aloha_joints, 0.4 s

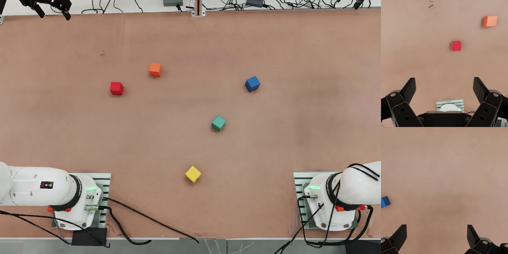R joints 1 1 -5 -97 -1 100 -6, 575 -567 423, 2 -2 -100, 3 -100 2, 88. L joints 0 -1 -4 -97 0 92 4, 535 480 452, -5 1 -100, -15 -99 -1, 88. Camera -59 21 1036, 33 3 -94, -1 -100 -3
[-0.004, -0.023, -0.064, -1.686, 0.006, 1.613, 0.073, 1.00, 0.025, 0.025, -0.092, -1.691, -0.024, 1.743, -0.104, 1.00]

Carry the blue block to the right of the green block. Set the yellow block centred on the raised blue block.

[-0.096, -0.194, -0.179, -1.984, -0.039, 1.762, -0.254, 1.00, 0.027, -0.045, -0.088, -1.979, 0.189, 2.030, -0.469, 1.00]
